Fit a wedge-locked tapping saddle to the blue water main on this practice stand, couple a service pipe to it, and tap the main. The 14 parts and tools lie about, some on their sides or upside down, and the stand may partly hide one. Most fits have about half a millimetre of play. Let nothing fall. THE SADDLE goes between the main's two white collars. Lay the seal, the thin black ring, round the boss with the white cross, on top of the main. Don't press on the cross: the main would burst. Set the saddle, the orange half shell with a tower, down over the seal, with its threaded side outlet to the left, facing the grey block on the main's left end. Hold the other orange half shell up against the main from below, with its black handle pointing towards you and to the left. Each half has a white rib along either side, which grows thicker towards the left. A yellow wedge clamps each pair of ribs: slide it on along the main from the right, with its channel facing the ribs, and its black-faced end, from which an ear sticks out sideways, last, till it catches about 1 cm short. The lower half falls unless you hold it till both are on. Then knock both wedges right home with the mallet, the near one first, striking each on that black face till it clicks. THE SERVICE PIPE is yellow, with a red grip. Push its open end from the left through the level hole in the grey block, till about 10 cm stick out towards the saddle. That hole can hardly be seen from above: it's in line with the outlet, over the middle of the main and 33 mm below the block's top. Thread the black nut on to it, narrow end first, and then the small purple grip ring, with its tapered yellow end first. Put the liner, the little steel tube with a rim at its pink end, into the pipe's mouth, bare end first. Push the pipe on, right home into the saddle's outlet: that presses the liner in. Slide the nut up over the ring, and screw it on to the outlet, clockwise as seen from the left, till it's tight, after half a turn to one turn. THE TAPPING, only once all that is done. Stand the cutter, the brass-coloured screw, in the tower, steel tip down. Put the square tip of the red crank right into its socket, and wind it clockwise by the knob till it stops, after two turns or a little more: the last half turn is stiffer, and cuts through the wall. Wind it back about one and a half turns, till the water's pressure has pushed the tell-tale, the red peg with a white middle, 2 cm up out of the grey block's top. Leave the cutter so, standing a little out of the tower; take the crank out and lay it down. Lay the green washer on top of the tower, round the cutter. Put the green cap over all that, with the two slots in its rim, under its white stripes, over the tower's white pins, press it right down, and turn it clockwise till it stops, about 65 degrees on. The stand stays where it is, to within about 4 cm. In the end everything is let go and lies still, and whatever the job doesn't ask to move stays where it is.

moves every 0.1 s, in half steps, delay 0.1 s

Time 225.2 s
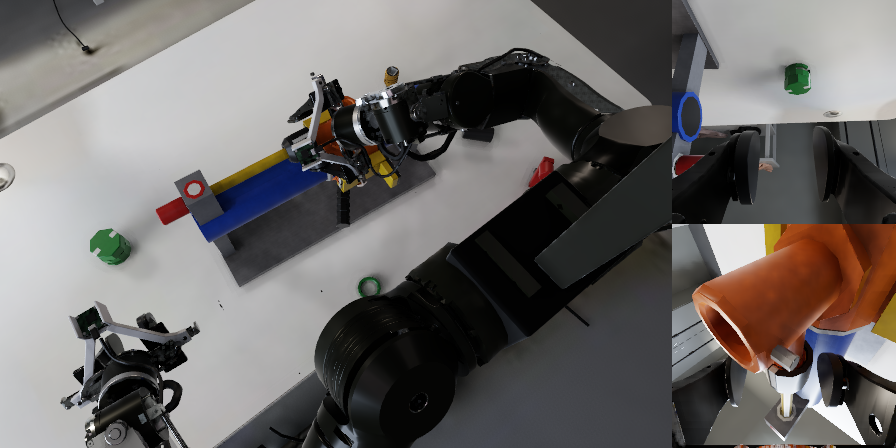C569 R486661347432572515542555427068e565637357 L433661275463571560414500448038e483633203

R497498508449502468500
R496496505450502470500
R499496502456502472492e475446524
R500496497459500475492e478444523
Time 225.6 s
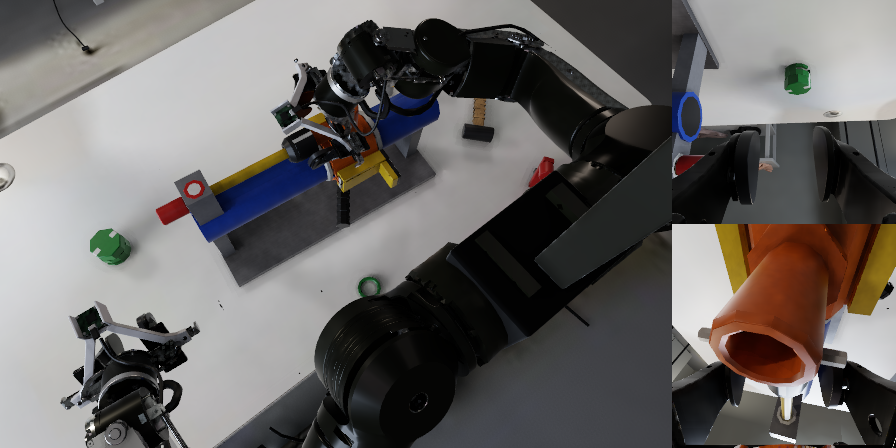C569 R487663346451586486549514414065e560631360 L433661275463571560414500448038e483633203

R504494495476496485466
R502492494491496496470
R506496485507494508483
R508498486523494517488e526492509
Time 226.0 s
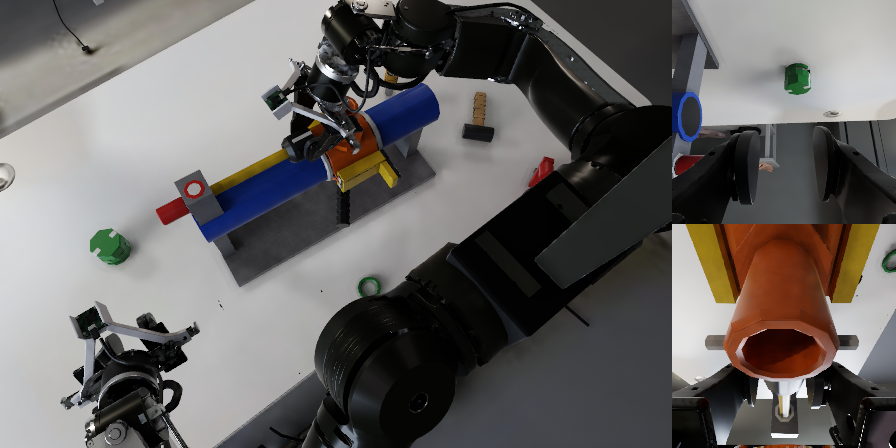C569 R487663345456587479551505414043e560626362 L433661275463571560414500448038e483633203

R506500482532494524488e531500505
R507502480538494526488
R506506482543494529490
R505508479545494530490
